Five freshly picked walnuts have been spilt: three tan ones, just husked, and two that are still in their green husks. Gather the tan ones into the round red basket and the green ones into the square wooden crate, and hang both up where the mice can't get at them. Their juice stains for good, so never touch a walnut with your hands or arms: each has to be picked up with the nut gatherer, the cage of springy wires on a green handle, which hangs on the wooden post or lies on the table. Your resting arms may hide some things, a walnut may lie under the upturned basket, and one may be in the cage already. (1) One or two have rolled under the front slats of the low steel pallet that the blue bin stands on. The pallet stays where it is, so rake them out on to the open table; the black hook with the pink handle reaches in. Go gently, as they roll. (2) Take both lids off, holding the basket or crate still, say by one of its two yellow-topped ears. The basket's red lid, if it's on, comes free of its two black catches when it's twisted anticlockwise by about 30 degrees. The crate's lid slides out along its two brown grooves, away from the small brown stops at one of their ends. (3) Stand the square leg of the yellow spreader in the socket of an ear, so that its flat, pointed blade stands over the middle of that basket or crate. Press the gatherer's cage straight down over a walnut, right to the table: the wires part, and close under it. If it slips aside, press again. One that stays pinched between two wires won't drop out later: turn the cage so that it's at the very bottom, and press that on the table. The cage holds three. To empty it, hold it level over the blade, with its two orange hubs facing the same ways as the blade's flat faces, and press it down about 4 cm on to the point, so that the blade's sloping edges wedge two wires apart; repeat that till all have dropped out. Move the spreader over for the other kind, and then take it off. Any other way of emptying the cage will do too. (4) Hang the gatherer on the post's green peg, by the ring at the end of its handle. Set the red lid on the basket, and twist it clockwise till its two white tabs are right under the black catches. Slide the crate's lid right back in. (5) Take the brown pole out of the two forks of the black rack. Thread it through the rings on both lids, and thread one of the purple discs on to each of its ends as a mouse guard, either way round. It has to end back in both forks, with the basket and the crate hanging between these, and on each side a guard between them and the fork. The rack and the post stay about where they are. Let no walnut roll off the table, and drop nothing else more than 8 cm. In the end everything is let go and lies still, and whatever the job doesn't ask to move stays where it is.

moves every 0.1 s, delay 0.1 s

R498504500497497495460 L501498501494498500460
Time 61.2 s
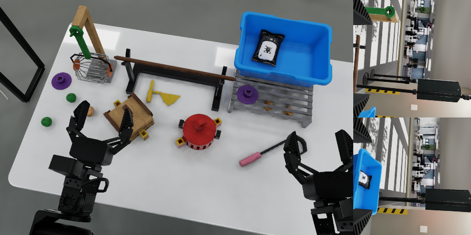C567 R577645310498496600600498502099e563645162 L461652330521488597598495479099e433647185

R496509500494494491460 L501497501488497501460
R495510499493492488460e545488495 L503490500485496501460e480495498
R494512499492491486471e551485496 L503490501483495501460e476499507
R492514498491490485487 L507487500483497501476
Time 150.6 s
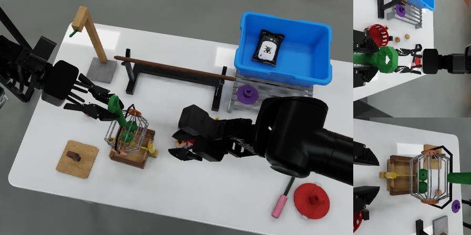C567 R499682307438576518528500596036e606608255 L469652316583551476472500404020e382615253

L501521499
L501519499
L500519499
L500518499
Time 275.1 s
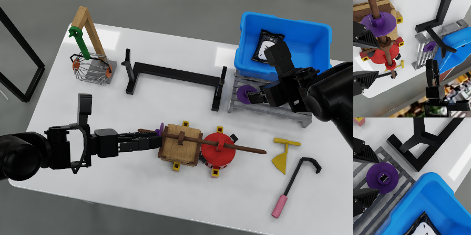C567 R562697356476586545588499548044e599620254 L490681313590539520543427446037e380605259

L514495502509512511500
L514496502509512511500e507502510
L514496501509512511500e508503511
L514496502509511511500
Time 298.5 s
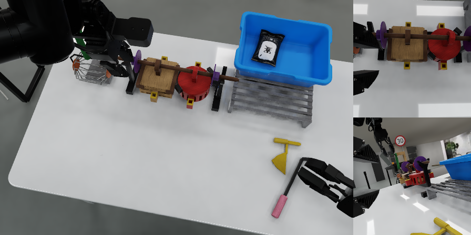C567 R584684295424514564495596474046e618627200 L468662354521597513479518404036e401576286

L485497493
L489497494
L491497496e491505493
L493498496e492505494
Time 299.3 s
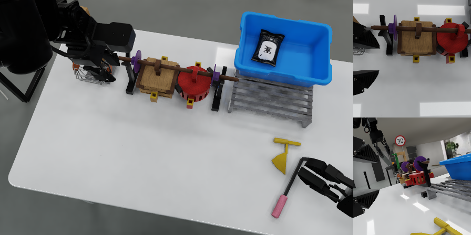C567 R584684295424514564495596474046e618627200 L460661351521597513479518404036e394577281

L497499498
hold
hold
hold
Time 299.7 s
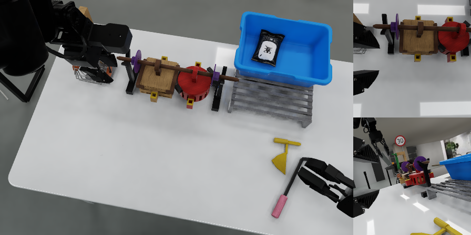C567 R584684295424514564495596474046e618627200 L459661350521597513479518404036e393577280

hold
hold
hold
hold
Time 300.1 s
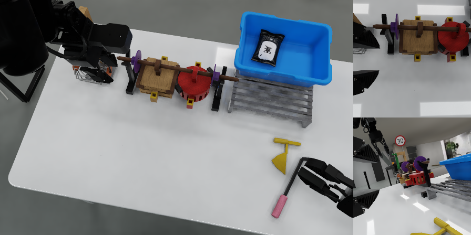C567 R584684295424514564495596474046e618627200 L459661350521597513479518404036e393577280

hold
hold
hold
hold
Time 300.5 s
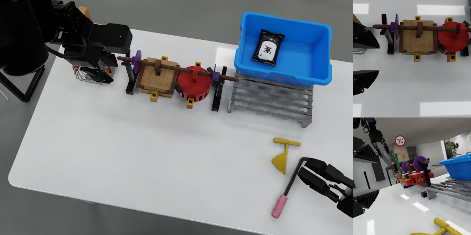C567 R584684295424514564495596474046e618627200 L459661350521597513479518404036e393577280

hold
hold
hold
hold
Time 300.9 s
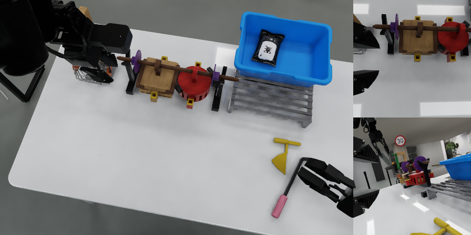C567 R584684295424514564495596474046e618627200 L459661350521597513479518404036e393577280

done
